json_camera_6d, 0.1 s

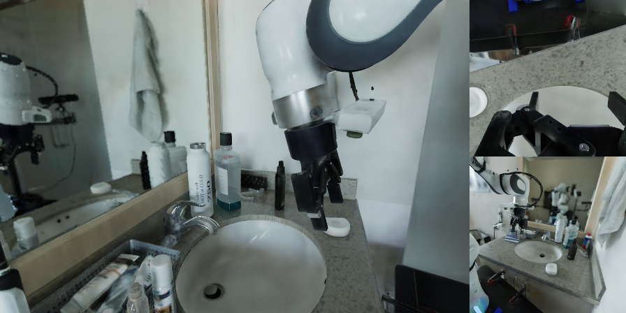R 166 102 398, 30 94 16, -61 32 -73, 88. Camera 382, -3 -97 -24
{"arm": {"position": [0.166, 0.102, 0.398], "rotation": [0.735, -0.121, -0.667, -0.606, 0.324, -0.727], "gripper": 0.088}}

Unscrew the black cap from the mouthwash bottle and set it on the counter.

{"arm": {"position": [0.156, 0.081, 0.413], "rotation": [0.693, -0.078, -0.717, -0.662, 0.325, -0.675], "gripper": 0.088}}
